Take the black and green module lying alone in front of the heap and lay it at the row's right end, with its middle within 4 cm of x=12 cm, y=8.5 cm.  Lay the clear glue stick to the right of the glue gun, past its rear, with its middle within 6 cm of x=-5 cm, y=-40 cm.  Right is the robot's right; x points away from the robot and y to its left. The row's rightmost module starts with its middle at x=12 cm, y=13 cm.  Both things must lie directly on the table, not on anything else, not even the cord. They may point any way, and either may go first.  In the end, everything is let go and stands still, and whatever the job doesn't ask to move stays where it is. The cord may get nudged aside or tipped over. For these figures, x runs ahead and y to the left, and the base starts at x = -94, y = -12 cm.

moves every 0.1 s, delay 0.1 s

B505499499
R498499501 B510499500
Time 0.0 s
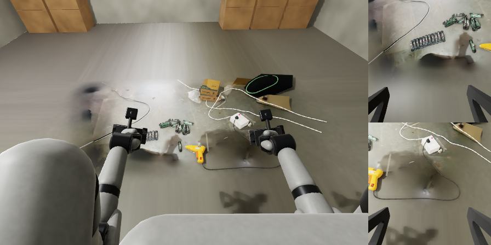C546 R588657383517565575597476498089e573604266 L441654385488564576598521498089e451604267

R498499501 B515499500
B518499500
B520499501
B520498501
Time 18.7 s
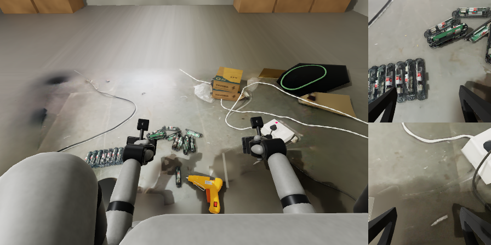C546 R575662372513575565599484498071e565609259 L457663372491571570599515497069e460609257

R467514473492503505495 L544522465494499496495
R468514472491503506495 L545522465494499495495e531508476
R467513473492502506500e471507489 L544520466494499495500e534507476
R470511476493502505500e470506489 L543518468495500494500
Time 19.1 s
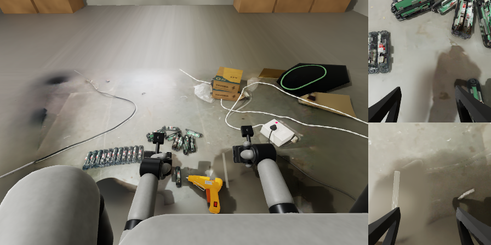C546 R562667361509583556600491497063e558611255 L473670358495577564600509497061e469612248

R469512477493502506500 L542515470495500495500
R482507487496501504500e486502495 L521509482497499498500e514502489
R489504490497501502500 L518506486498500499500e512501491
R493503494e492501498 L512503493e503501496
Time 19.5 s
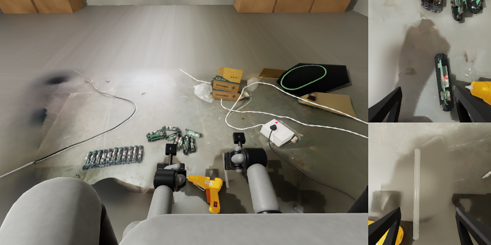C546 R553671354505587549600497495063e550612252 L486675349499580560600503497060e476613242

R495502497e494501499 L510502496e495501499
R491504493498501501500 L512505491498499499500
R492503493e496501498 L511504492e501501496
R494503496e498501499 L509503495e497501499
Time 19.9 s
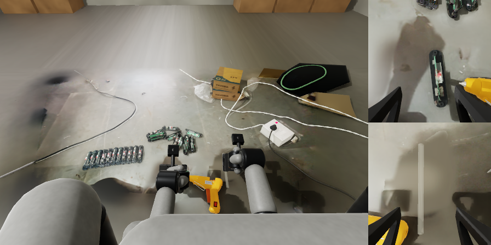C546 R550671352504588547600499495063e547612251 L489675347500581559600502498060e476613241

R497502497499501501500 L507505493
R496502495498501501500 L510505492499501499500
R497502496 L509504494
R498501499 L505504495
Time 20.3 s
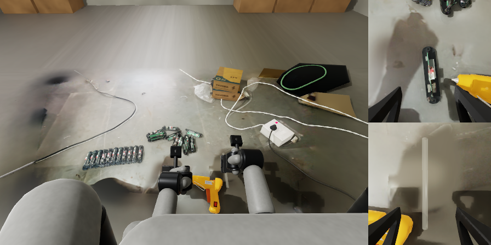C546 R549672350503589545600500494063e546612251 L491676345501581558600500498060e476613240

R498501500 L504503497
R498501500 L504502498
L504502498
L504503498
L503502498
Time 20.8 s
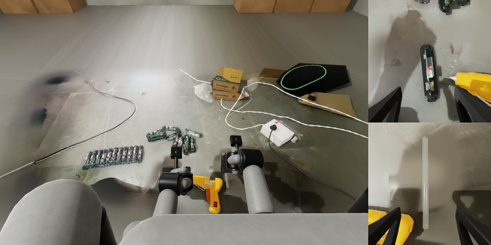C546 R549671350503589545600500494063e546612251 L492676345501581558600500497060e476613240

L501502499
L501502499
hold
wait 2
R500505502500500500480 L501501499500500500476
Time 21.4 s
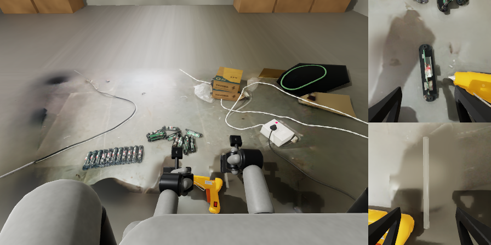C546 R548671350503589545600500494063e546612251 L492676344501581558600500497060e476613240

R500509504499500500480 L501501499500501500476
R500517507498499500491 L502505498499502500489
R502519512498500500500 L502509499500503500500
R502523514498500500500 L503515499500503500500
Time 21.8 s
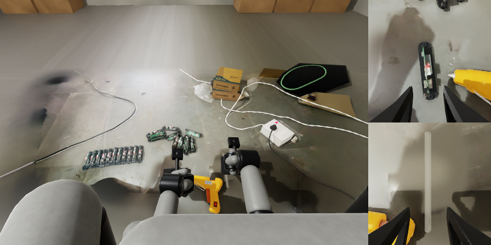C546 R548677351503591542600500494042e546612253 L493678343502582557600501496035e476613240

R500525516498499500500 L503519499500504500500
R501525515497499500500 L501520501
R501522515497500500500e492491527 L498519503
R501516514e491492523 L499517504
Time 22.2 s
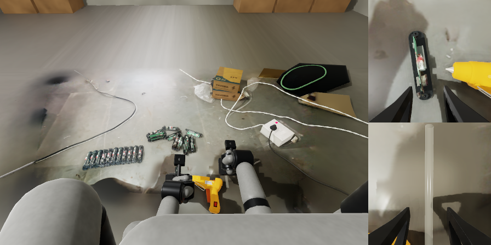C546 R548689355503593537600499494042e545609263 L495687341504582557600500492035e475613241

R498513511 L497514505e509501506
R499509507 L498507507e509501504
R503506503 L499503506
R502502503500500499460 L500503502500500499464
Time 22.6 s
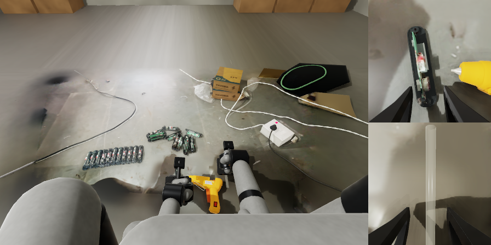C546 R547693358502593537600500494042e544607268 L494691342504582557600501492035e477613242

R502501502500500499460 L498501503500500500464
R503500502500500500472 L498500504500500500479
R504501502500500500490 L498500502500500500492
R504500502500500499491 L498501502500500500491
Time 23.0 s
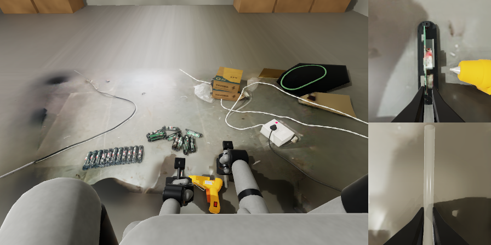C546 R547693358502593537600500495009e543606269 L494691342504582557600501492009e477613242

R503501501500500499491 L498500502500500500491
R502494501 L495494501
R502487500 L491487501
R501476501 L490475502
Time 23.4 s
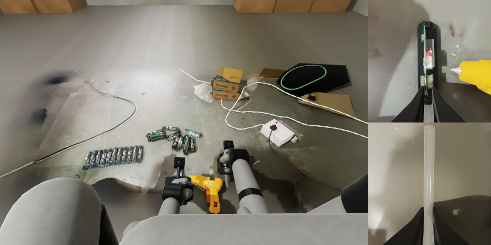C546 R547691358503593537600499494009e543607269 L493689343504582557600501492009e477613242

R500471500 L491471498
R501477498 L496476497
R500484497 L500483497e505501491
R500494496 L504493496e507501493
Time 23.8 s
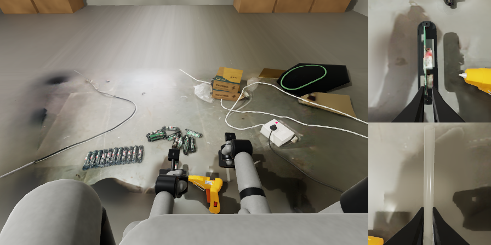C546 R547679359503593537600499494009e543608266 L488678344503582557600502492009e475613239

R500500498 L505499497
R500503498 L504500498
R499502498 L504500499
R500502498 L504500499
R499502498 L504500499
R499502499 L504500499
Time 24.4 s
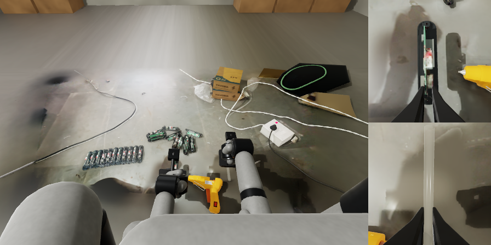C546 R547679359503593537600499494009e543608265 L488677343503582557600502492009e476613238

L503500500
hold
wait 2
R505501496 L496501505
R510500492 L490501509500499499491
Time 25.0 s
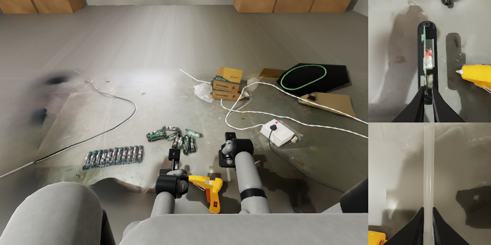C546 R547679359503593537600499495009e544608264 L489677343504582557600501492009e476613238

R521502483 L478501519500497500491
R527503477 L466501529501496501491e501501524
R535504470 L461499537501496501491e498499531
R539505468 L459498539501495501491
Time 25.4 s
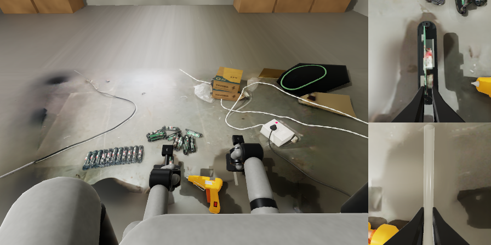C546 R557678351503592538600499495009e550611256 L480678351503583556600500496009e475613246

R541509467 L457501541501495501491
R539512467 L458504542502495500491
R534516471 L464509537502496500491
R529519476 L468511533502497500491
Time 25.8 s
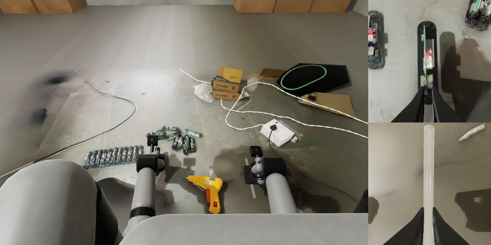C546 R572682338503593537600499494009e557613246 L463681366499582557600500502009e472610260

R518520485 L480514523
R511520490 L486514515
R503518495 L494514508
R502516498 L495512504
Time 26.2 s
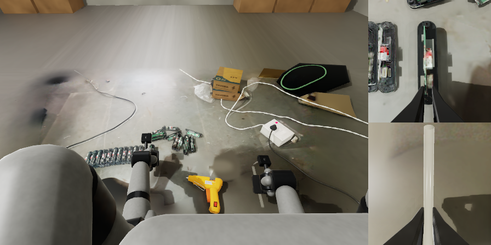C546 R577688334503593537600499495009e560613242 L459688371499582557600499503009e470607270

R501511500 L495507504
R502506501 L495503504
R502501503 L495499505
R502501502 L495499503
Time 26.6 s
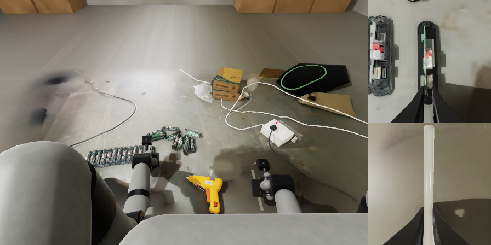C546 R577692333503593537600499495009e560613242 L459690371499582557600499503009e470606272

R501501502 L494499503
R501501502 L494499502
R501501502 L494499502
R502500502 L494500502
L496499502
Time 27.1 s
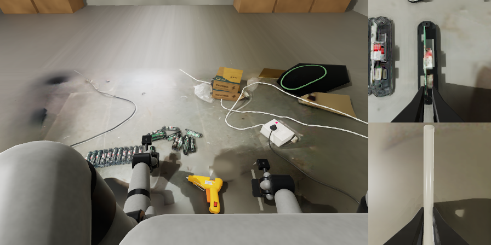C546 R577692333503593537600499495009e560613242 L459690371499582557600499503009e470606272

L497500501
L498501500
hold
R500501500500500501521 L499500501500499501522
R500501500500500501521 L499501500500499501522
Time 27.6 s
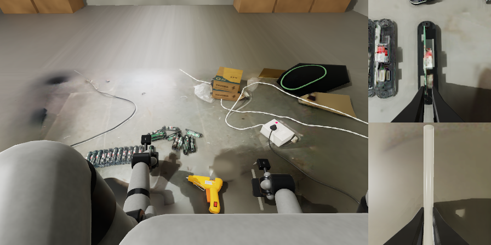C546 R577692334502593537600500495012e560613242 L458690372498582558600500503012e470605272

R500501500500500500517 L500501500500499500518
hold
hold
hold
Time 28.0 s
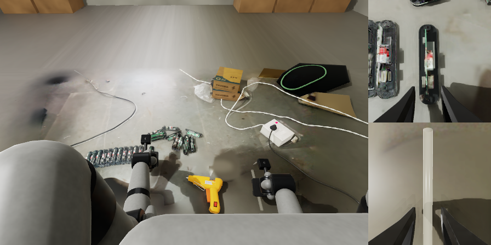C546 R578691334502593537600500495029e560613242 L458690372498582558600500504029e471606272

hold
R500494498 L500494497
R500487496 L500487494
R500471493 L502472490
R499462488 L504465481
R498461488 L502465480
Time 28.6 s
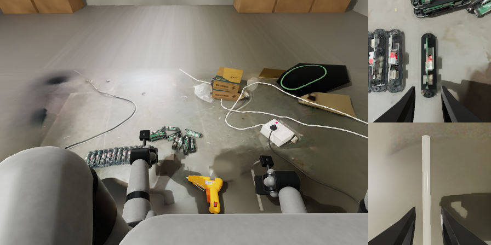C546 R578682333503593537600499494029e560613239 L458679371497581559600500505029e471608266

R498466489 L502469481
R498478490 L504480486
R499487493 L504488491
R499496495 L504498493
